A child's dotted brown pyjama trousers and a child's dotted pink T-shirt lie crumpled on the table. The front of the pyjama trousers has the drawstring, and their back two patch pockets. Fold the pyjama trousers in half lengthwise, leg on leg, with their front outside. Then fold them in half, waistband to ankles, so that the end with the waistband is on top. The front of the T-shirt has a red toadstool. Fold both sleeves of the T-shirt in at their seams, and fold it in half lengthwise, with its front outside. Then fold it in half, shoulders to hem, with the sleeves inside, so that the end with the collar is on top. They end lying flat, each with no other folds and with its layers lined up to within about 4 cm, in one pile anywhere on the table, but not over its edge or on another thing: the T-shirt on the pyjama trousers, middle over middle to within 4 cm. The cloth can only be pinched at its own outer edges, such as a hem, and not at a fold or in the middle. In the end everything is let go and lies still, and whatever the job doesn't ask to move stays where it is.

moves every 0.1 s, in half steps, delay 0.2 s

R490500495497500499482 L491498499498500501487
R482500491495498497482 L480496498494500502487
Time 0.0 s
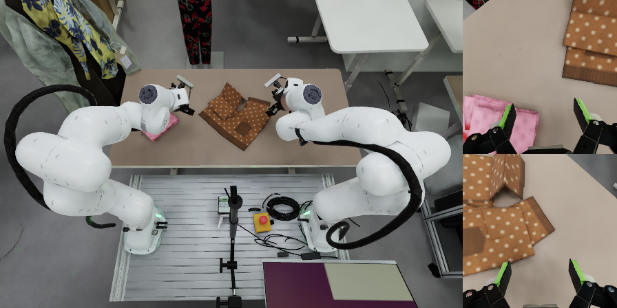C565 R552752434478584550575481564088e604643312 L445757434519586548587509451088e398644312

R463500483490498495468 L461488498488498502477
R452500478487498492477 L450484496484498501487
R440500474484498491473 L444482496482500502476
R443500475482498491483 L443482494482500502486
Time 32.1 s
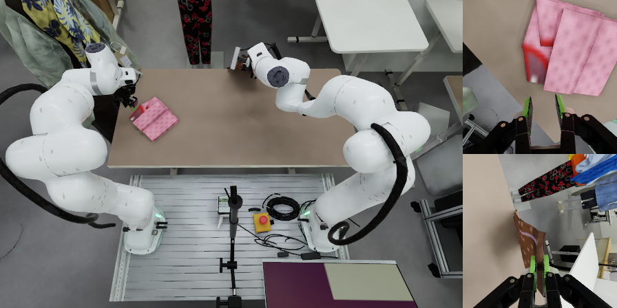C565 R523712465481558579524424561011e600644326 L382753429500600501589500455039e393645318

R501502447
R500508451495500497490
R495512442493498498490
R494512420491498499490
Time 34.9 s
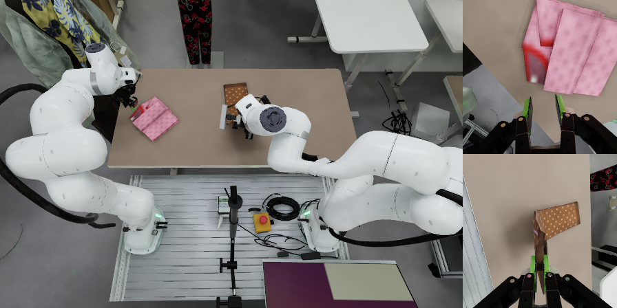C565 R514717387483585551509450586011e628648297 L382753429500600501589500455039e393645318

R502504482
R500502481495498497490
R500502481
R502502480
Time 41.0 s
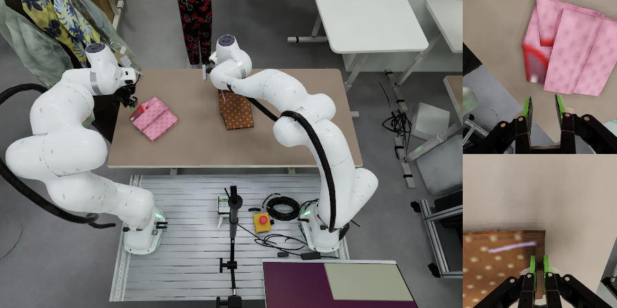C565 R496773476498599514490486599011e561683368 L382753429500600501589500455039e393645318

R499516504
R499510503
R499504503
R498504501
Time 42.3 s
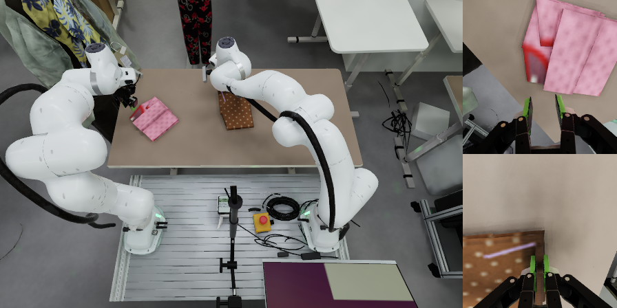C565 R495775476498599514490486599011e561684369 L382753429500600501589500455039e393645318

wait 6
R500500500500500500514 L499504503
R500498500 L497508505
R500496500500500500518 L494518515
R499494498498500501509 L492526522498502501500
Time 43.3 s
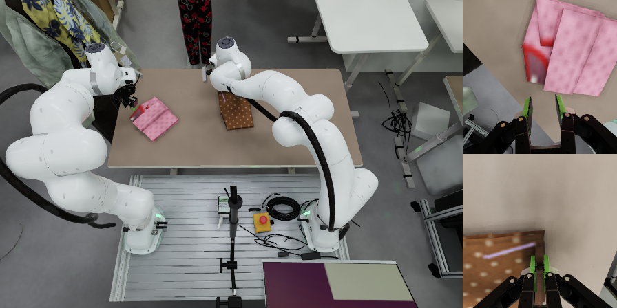C565 R496775477498599514490485598023e561684369 L382754430500600501589501455039e393645320

R500474494498500501513 L491530524
R502452493498502501510 L493528523
R515432489493506504508 L493528523501502497500
R528428484489508506500 L492528522
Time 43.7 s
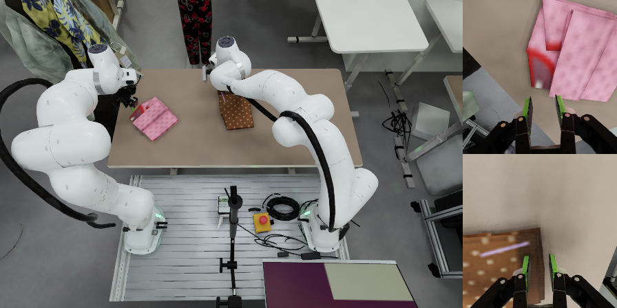C565 R496770476498599513492487599040e562682368 L380759434499600500589500454039e394646326

R520458491491506505500 L495518516
R527472487488510508500 L495518516
R537474479480516511500 L494522519500502500500
R561456480477518514500 L491532522
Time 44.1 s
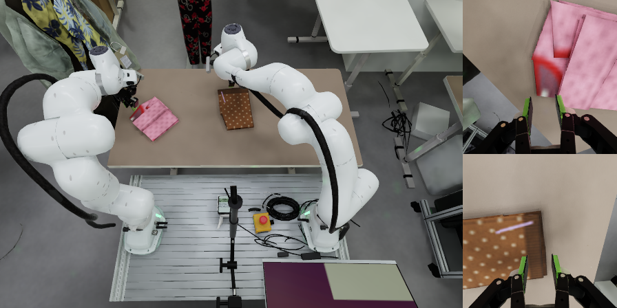C565 R502762473495600505501495600040e567677368 L378764437500600500588500453039e395647332

R558452478477518514500 L493530523500502500500
R551464476477518514500 L495518516
R550468479477518514500 L496512512
R556466479477520514500 L498506507
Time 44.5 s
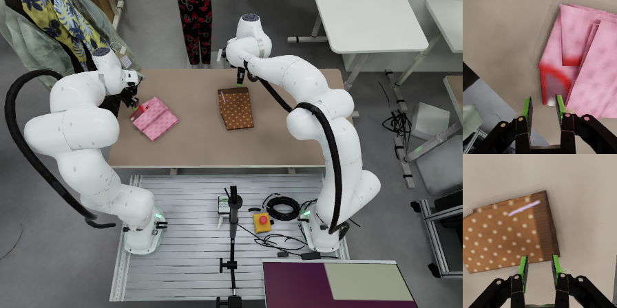C565 R513756470487599491513510599040e573673368 L377768441500600500588500452039e396648337

R555468475477520514500 L499502503
R555480475476520517500
R557488476474522517500
R560490478474522517500
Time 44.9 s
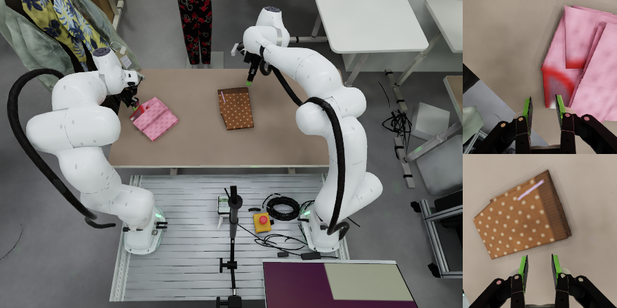C565 R526751466475594478527529592040e581670369 L377769441500600500588500452039e396649338

R556488477475522515500
R555486475475522515500
R556486477474522517500
R558486478474524517500
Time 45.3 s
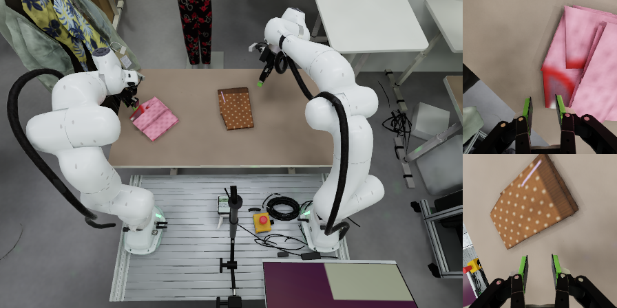C565 R539751462461585466538549579040e589669371 L377769441500600500588500452039e396649338

R559488480476524517500
R556488477476522517492
R556488477476522517492
R559494480477520514482
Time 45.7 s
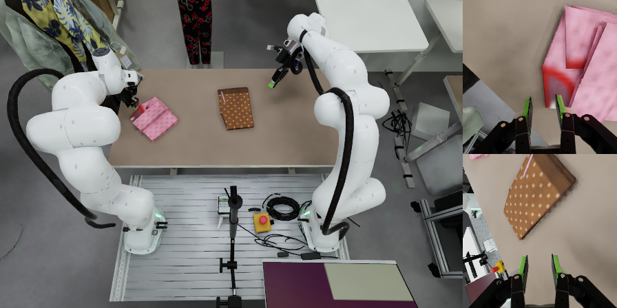C565 R553750457445573459544567559038e597668372 L377769441500600500588500452039e396649338

R557500481479520513488
R553504482481518513478
R547502484483516512487
R532498489489510510488
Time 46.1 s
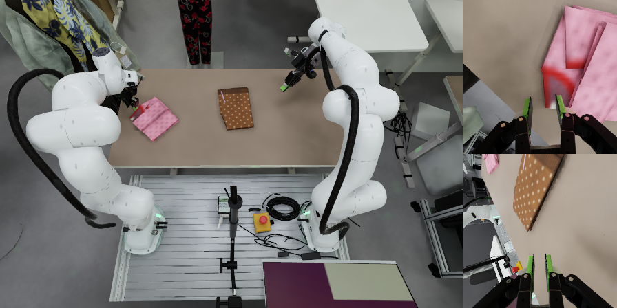C565 R566751453433560457546580540019e604668373 L377769441500600500588500452039e396649338

R523498492492508509491
R519498494494508506493
R521498493492508507495
R517496494494506506500
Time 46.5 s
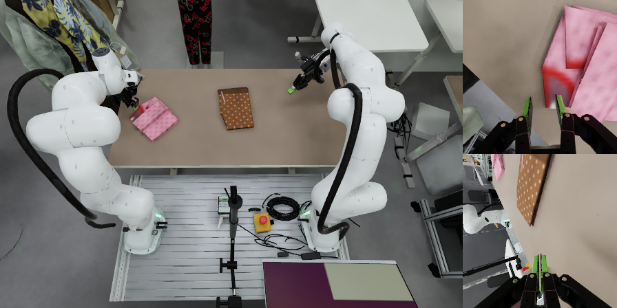C565 R573753451426553458544585530000e608669374 L377769441500600500588500452039e396649338

R511496496495504504500
R506494498
R506492498499502503500
R509494497497504505500
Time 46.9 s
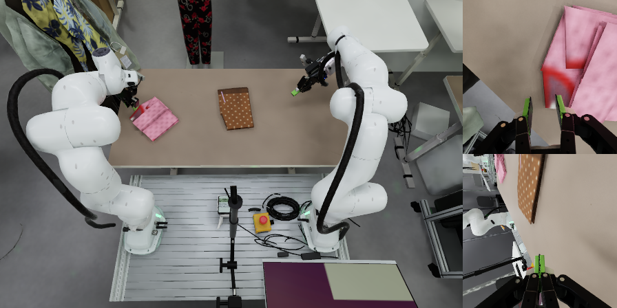C565 R576754450424550458544587524000e610670374 L377769441500600500588500452039e396649338

R514494497496506506500
R510494499497504505500
R500492500
R494492500
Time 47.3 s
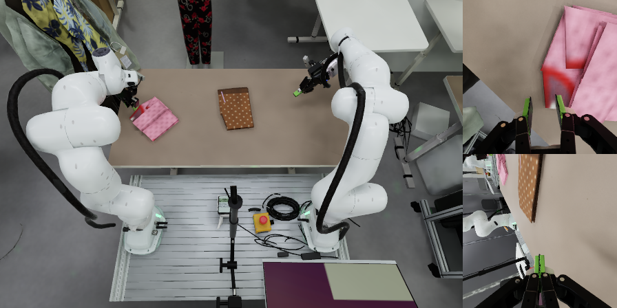C565 R579754449422547459542588520000e611670374 L377769441500600500588500452039e396649338

R496492501
R498492501
R498492501
R498494501
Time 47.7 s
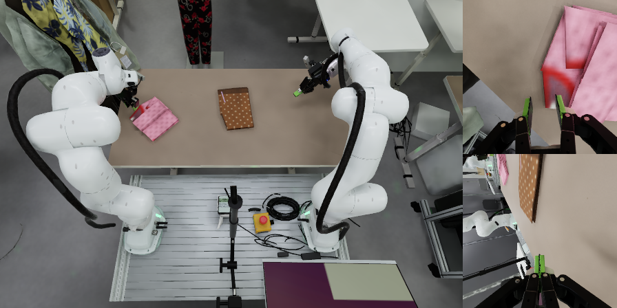C565 R578754449422547459542588521000e611670374 L377769441500600500588500452039e396649338

R500496500
hold
hold
hold
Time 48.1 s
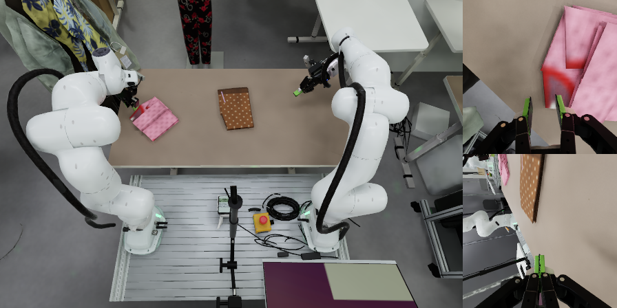C565 R578753450421547460542588521000e611670374 L377769441500600500588500452039e397649338

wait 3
L502506499
L502512499
L503516501
L503516501
L503516501500502500500
L503512501
L501512502
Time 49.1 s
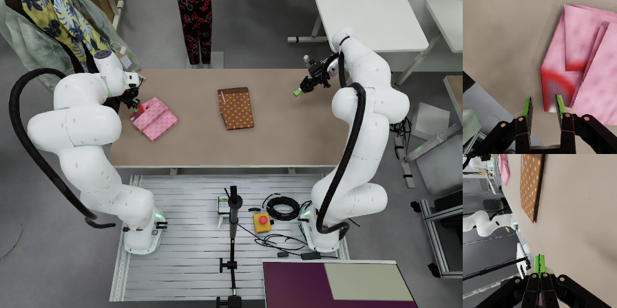C565 R578753450421547460542588521000e611670374 L378772441500600500588500452039e397649339

L499514503
L499516503
L499516503
L501516502
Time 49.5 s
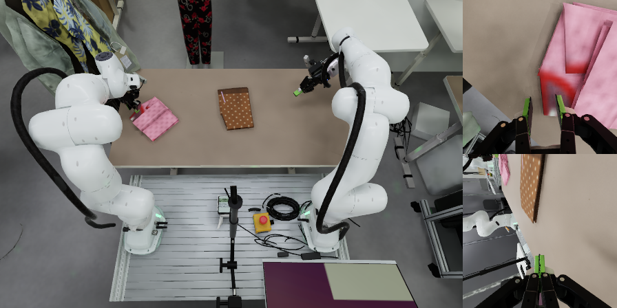C565 R578753450421547460542588521000e611670374 L378775441500600500587500451039e397650340

L498516501
L499516503
L499514503
L500500500
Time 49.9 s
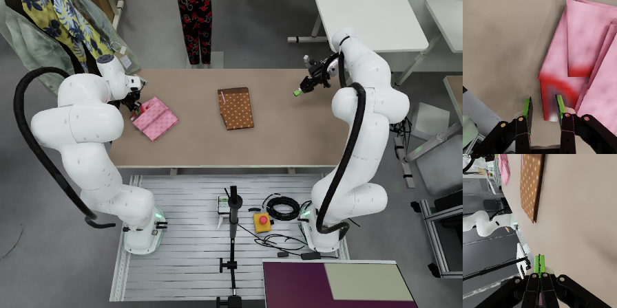C565 R578753450421547460542588521000e611670374 L378777441500600500587500451039e397650342

hold
hold
hold
L500502500500500500460
L500502500500500500460
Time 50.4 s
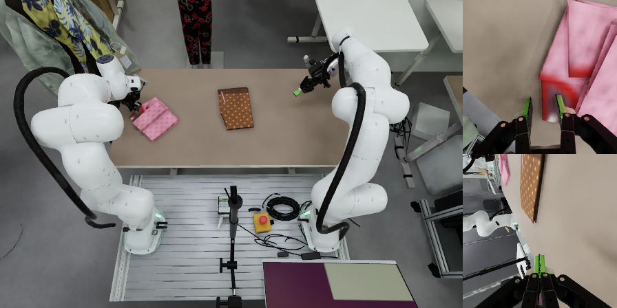C565 R578753450421547460542588521000e611670374 L378777441500600500587500451038e397650342

L500502500500500500463
L496502499500500500473
L496504501500500500484
L499502503500500500488
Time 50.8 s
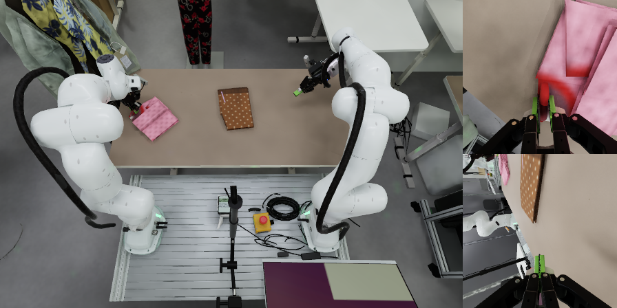C565 R578753450421547460542588521000e611670374 L378777440501600500587500451012e397650342

L499502503500500500488
L498502501500500500488
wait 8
L500488500
L500474500
L507442496
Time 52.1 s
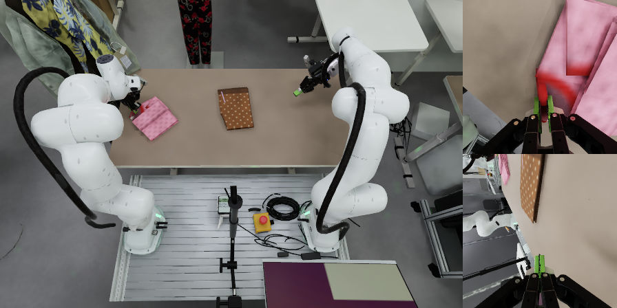C565 R578753450421547460542588521000e611670374 L378776441500600500587500451012e397649340

L513420489
L523414482
L529422480
L526446483
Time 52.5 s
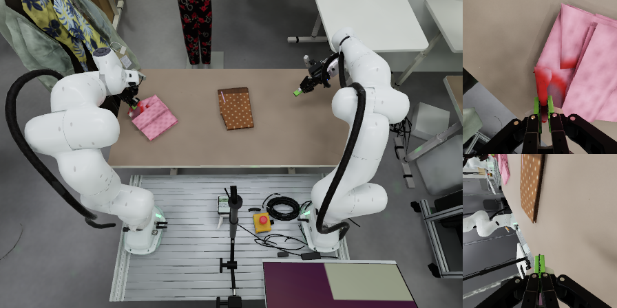C565 R578753450421547460542588521000e611670374 L381762439501600500587499451012e396647333

L518460485
L506484492
L503492495
L499496496
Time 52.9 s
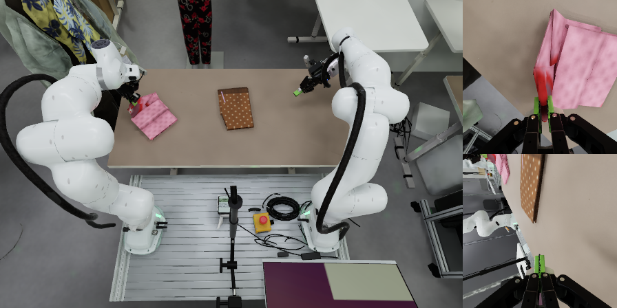C565 R578753450421547460542588521000e611670374 L384756438501600500587499451012e395646328

L499496496
L499496498
L499496498
hold
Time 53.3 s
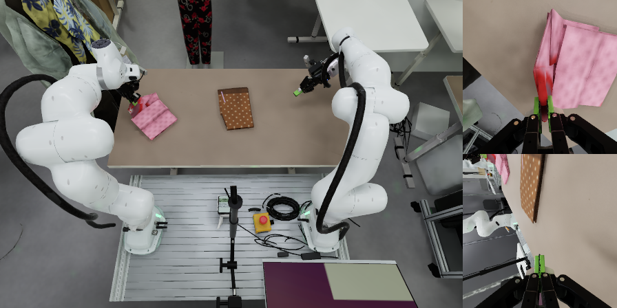C565 R578753450421547460542588521000e611670374 L384756437501600500587500451012e395646327

hold
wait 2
L511486502503504503490
L521474506505506509490
L542446513511512515490
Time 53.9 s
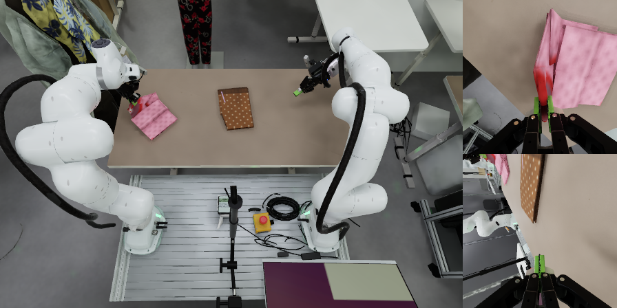C565 R578753450421547460542588521000e611670374 L386754438499600501586502450012e395645325

L554432518515518520490
L564418521517520524490
L563418519517520524490
L562416521517520524490
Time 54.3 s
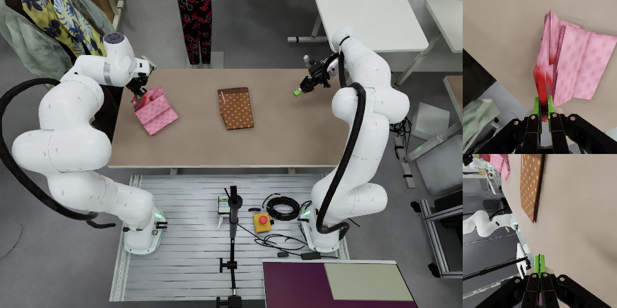C565 R578753450421547460542588521000e611670374 L398738442485598514577521440012e396645318

L562414521518520523490
L560412520518516521490
L560412520517514520490
L560410520516516518490
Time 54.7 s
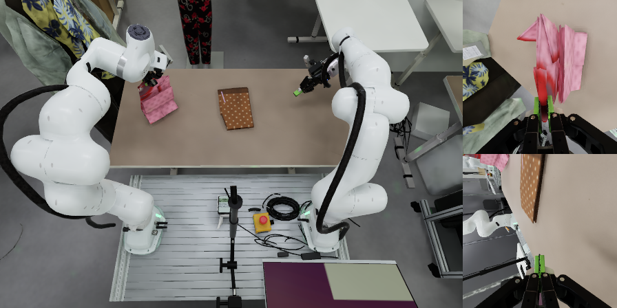C565 R578753450421547460542588521000e611670374 L410722446473592529564539434012e397644313

L562410521516516518490
L560410520516514518490
L560412520516514518490
L563414523516514516490
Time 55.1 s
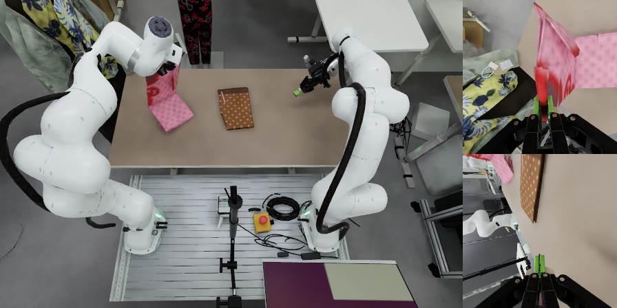C565 R578753450421547460542588521000e611670374 L424700450465582546548558434012e399644311

L564416527518514515490
L568418528517516513490
L572420526516516511490
L572422526516514509490
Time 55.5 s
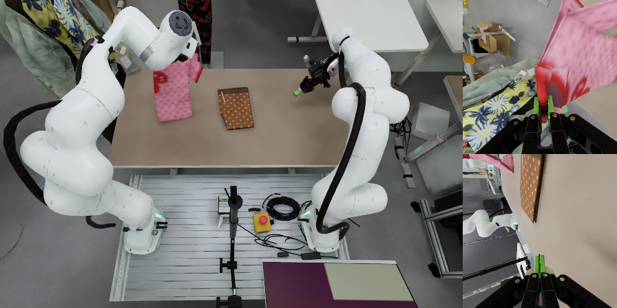C565 R578753450421547460542588521000e611670374 L438682455463571560533571438012e402644313

L575422528518514509490
L575430528516516509490
L572436526515516508490
L570460527510516505490
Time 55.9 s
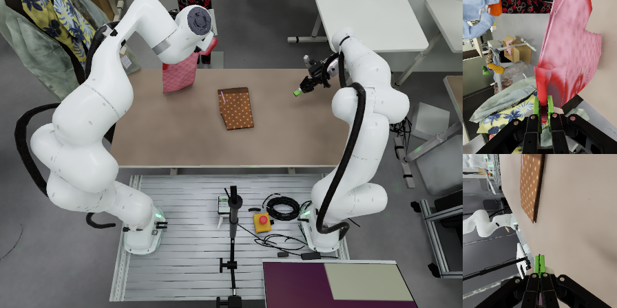C565 R578753450421547460542588521000e611670374 L452667459466561572523579443012e405645317

L568478526505516503490
L540494518503510501490
L540492518503510501490
L555494519503514501490
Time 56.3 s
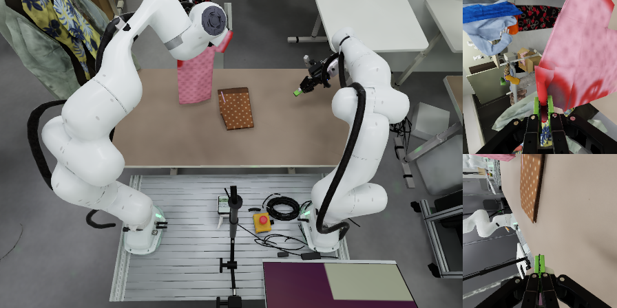C565 R578753450421547460542588521000e611670374 L465661463472556578515583446012e408645322

L573496524502516499490
L568496528502516499490
L567492524503516501490
L567492524503516501490
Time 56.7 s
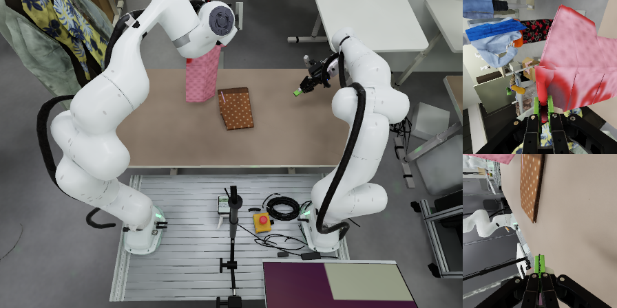C565 R578753450421547460542588521000e611670374 L478660467481555582509584446012e411647327

L569496523503516501490
L568494526502516499490
L567494524502516499490
L569494523503518501490
